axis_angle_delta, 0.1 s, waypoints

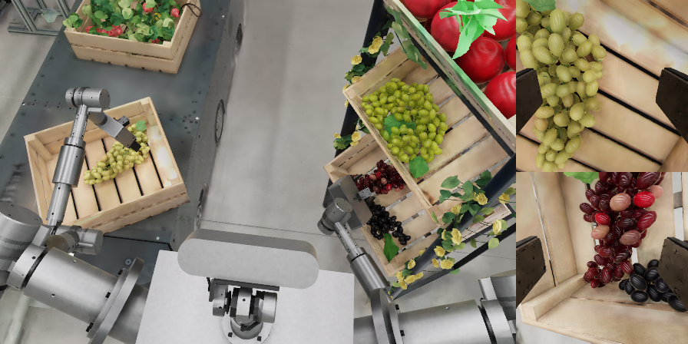R 534 -290 74, 73 -45 -51, -68 -58 -45, 77. L 566 496 161, 22 -16 -96, -51 -86 3, 78. Camera -155 -25 1313, 49 6 -87, 13 -99 0

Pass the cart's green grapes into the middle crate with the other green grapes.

right position: 0.0 0.0 0.0; rotation: -0.05 0.40 -0.91 0.7; gripper: 7.8
left position: -6.7 11.2 -3.5; rotation: -0.29 0.61 0.74 0.6
